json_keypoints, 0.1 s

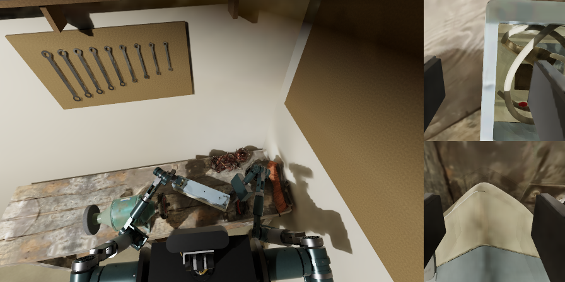R 423 -193 78, -23 48 -85, -95 -28 10, 48. L 562 181 128, 30 -16 -94, -47 -89 0, 45. Camera -72 -32 1307, 62 -4 -78, -8 -100 -1
{"right": {"points": [451.2, -249.9, 180.0, 455.8, -183.0, 74.8, 391.1, -202.0, 81.8]}, "left": {"points": [526.1, 199.9, 240.6, 547.3, 152.1, 127.8, 577.6, 209.6, 127.9]}}

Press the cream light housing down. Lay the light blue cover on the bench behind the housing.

{"right": {"points": [448.3, -238.6, 172.1, 451.0, -172.9, 66.9, 390.6, -190.3, 73.4]}, "left": {"points": [531.0, 197.8, 225.7, 552.2, 151.3, 113.0, 580.7, 205.2, 112.6]}}
